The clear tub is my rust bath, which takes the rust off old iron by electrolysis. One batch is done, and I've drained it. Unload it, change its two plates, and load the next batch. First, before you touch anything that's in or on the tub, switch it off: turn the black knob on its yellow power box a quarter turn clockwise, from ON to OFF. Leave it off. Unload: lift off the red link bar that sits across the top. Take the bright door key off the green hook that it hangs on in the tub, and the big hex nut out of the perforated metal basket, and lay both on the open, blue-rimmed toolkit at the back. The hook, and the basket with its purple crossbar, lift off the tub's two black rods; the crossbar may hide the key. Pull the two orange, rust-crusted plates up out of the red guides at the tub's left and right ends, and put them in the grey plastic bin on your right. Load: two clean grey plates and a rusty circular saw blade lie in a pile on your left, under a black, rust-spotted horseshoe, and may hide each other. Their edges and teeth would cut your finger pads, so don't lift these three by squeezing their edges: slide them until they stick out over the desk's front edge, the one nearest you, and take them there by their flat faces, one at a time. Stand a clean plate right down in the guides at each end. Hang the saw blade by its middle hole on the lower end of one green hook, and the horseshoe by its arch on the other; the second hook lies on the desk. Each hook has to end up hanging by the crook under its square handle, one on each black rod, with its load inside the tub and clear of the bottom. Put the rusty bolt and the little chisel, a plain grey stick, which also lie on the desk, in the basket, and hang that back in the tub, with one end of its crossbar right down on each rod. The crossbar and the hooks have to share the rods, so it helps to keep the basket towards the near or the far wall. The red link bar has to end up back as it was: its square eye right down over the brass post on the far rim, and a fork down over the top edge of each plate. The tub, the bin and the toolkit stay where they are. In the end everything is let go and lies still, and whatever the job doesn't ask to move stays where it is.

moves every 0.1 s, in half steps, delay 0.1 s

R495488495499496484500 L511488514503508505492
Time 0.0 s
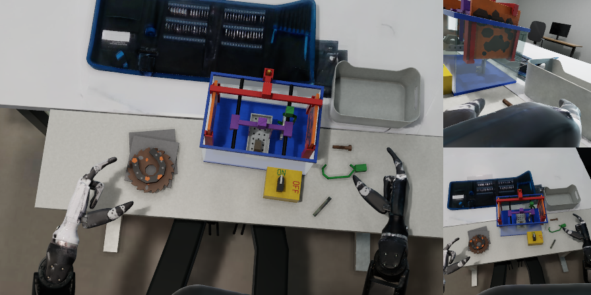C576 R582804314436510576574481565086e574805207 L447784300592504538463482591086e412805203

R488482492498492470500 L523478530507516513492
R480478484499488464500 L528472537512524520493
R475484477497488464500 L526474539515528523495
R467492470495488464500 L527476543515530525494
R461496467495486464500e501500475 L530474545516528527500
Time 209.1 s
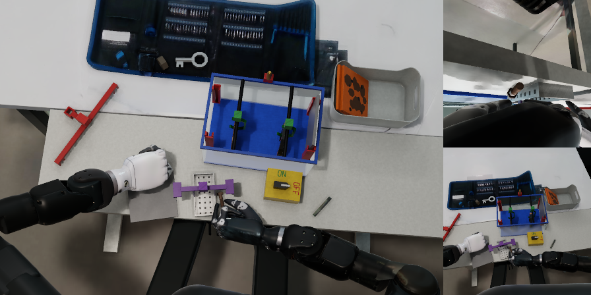C576 R500818295464556574410500456014e592780246 L459820317498589546600497508049e385757270

L502510481
L502508471
L501510465
L499510465
L496508468
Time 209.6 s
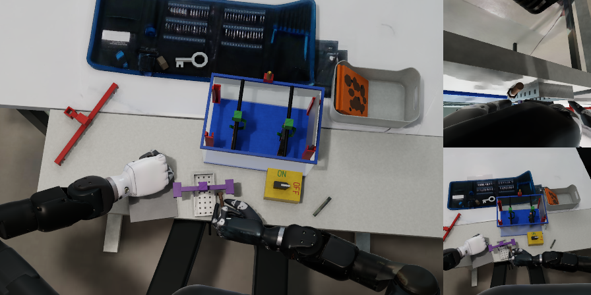C576 R500818295464556574410500456014e592780246 L460820315500588548600496509049e384758269

L496508470
L496510472
L497510474
L497510474
L497510476
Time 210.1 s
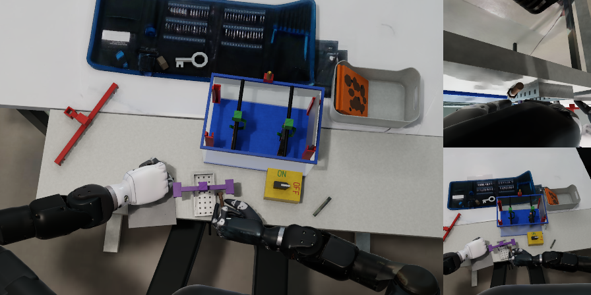C576 R500818295464556574410500456014e592780246 L460820310500588548600495508049e383758267

L496510482
L497508486
L498508488
L498510488
L498510490
L498510490
L498508490
L498508488
L498508488
L496510491
L498510490
L498508490
L498508488
L498508490
L498510490
L498508490
L498508490
L498508488
L500508488
L498510490
L498510490
L498508490
L498508488
L498508490
L498508490
R500482500 L500498500
R500460500 L500484510
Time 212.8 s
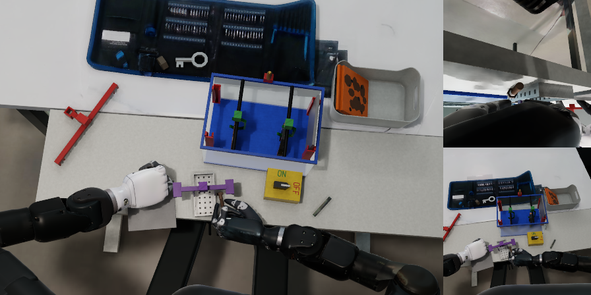C576 R500818295463556574410500456014e592779246 L460820309500588548600495508049e382758266

R503434485498504500500 L500456512
R508420472498508498500 L501432514
R520436467492518502500 L504438509492494491500
R532458475486528503500 L505458503479488486500
R544480477480534504505 L504474499474484483500
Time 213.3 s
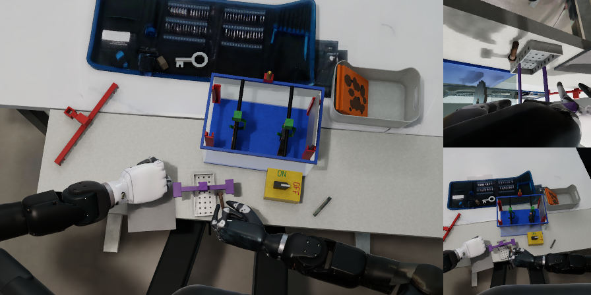C576 R502802291471558576406497467014e597775245 L460812308501593538599494512049e381752268

R550488475480534504505 L506480499474484481500
R563496477480534504506 L507484494476482481496
R571498477480534504505 L507484493476482481500
R546502484486520501500 L505488497487490488500
R547502490488518502500 L504490497490488490500
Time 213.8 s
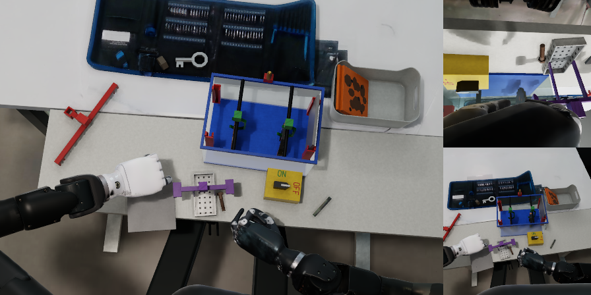C576 R515799287491569572400491496017e602776237 L461809305511598515595485528049e380750267

R565504497487526505500 L508490488482484483500
R560506496488524502500 L506490489487486486500
R561510500486522503506 L506492489489486486500
R568508504485524505506 L507490486484484483500
R571508508486524503500 L505492487487484484500
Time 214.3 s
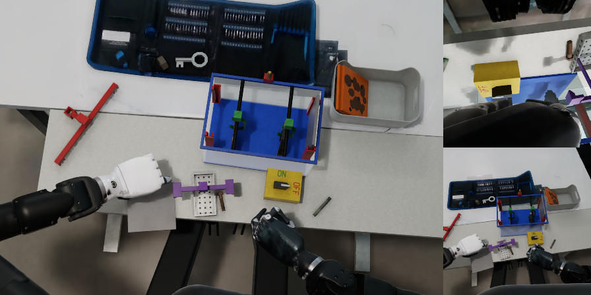C576 R528799287500576565402487516019e608774230 L462808302521598503588479542049e379751265

R570512512486524501500 L505490487489484486500e492514479
R573516518486524503500e521486471 L507490482486484482500
R573516520486524503500e519486472 L506494480486484482500
R572522524484524503505 L506496480487482484500
R570522531484524503505 L506492480489482484500
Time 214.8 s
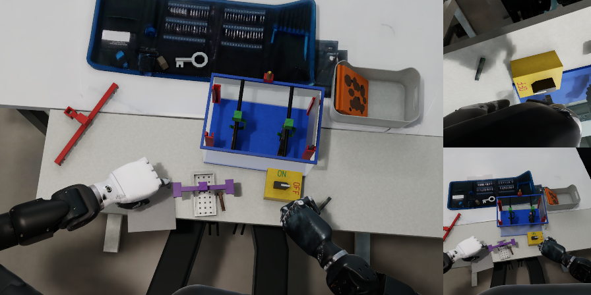C576 R544801291509584554408486537020e613769224 L464807298534594495578475557049e377754260

R568518535486524503500 L506492480488484482500
R565518538484524503500 L506492478486480480494
R564520542482526504500 L505494476486478480494e492532461
R548514535486520503500 L506494478491484484500e494532462
R534512526484522503500 L505498474488480480500
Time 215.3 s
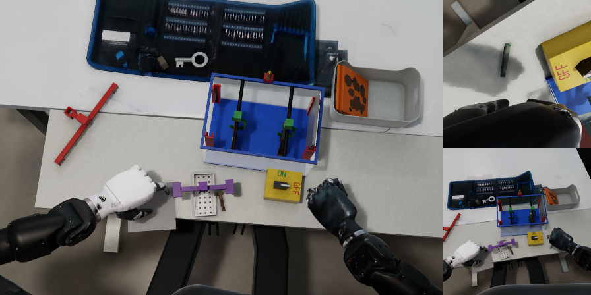C576 R558807299514592537418490557021e615766225 L464805294548587492564471571046e375758253

R526516519479528506500 L508496472485476477500
R513508514489518504500 L510496467483474475500
R500500508 L509496465482472473500e500546439
L507498466484472473500e502552430
L507500464484472471500
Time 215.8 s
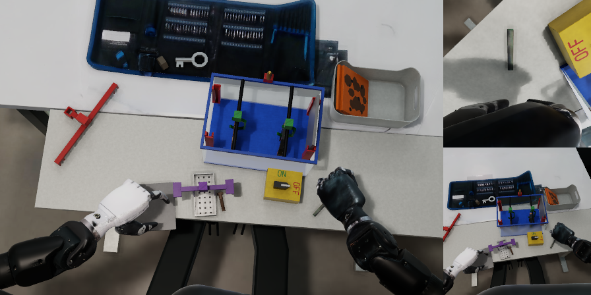C576 R563809302517595526427494568021e614766228 L466803287566575494541470586046e374766242

L505502466482472471495
L504502469484472473495
L502500471484470473500
L502502469482470471500
Re497510496 L500504469482470471500e529538410
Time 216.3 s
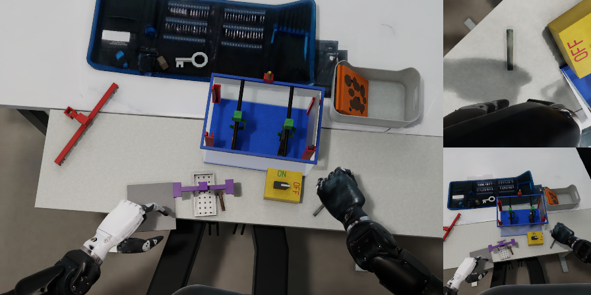C576 R563809302516595526427494568021e614766228 L467803280583556503513476596042e378779223

Re497510495 L499504474482472471500
R498502498 L498502478484472471495
R499506494 L498502480484472471495
R499504496 L496504480484472471500
R499504496 L494504483484472473500
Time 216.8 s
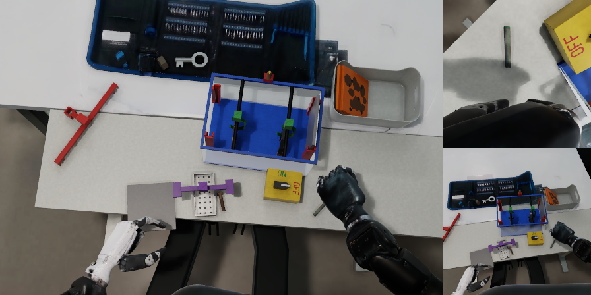C576 R563808303516595526428493569021e613767228 L467804274592535517486490599038e385786204

R499504496 L492506483482474473500
R499504496 L493506485482474471500e543512432
R499504496 L490506490480474473500e544510436
L490508490480472473500
L488506492482474473495
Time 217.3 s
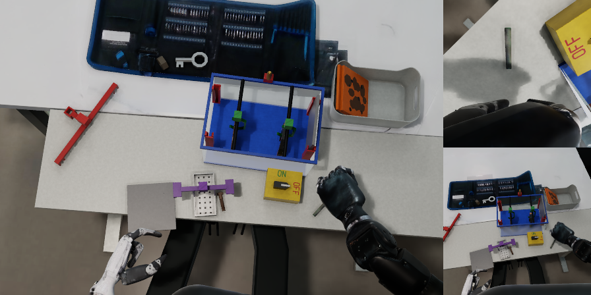C576 R563809302516595526428494569021e613767228 L466805270593517532466512593038e393788189

L488508492480476471495
L485508497480476473500
L487508497478476474500e516498478
L487508498478478474500e508498488
L489508496478482474500
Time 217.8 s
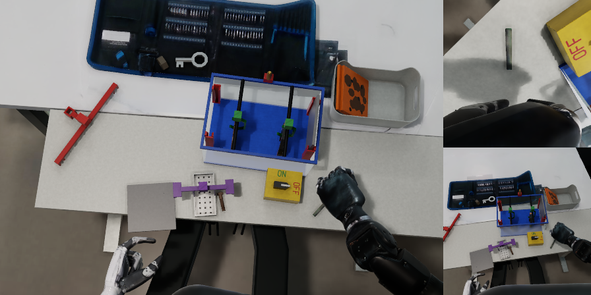C576 R563809302516595526428494569021e613767228 L463808268587502549454539580033e400789180

L485508499479480476500
L486506501479480476500
L486506503476482474495e491500508
L485506505476482474495e479498519
L489506504477488476500
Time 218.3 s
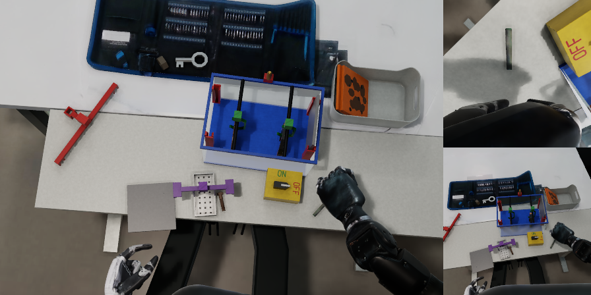C576 R563809302516595526428494569021e613767228 L460811267577494564456567560030e402789178

L489504508477488476500
L486504509477488476500
L486504511477488476500e470498535
L490502510487494488500e467498537
L494500509488498490500
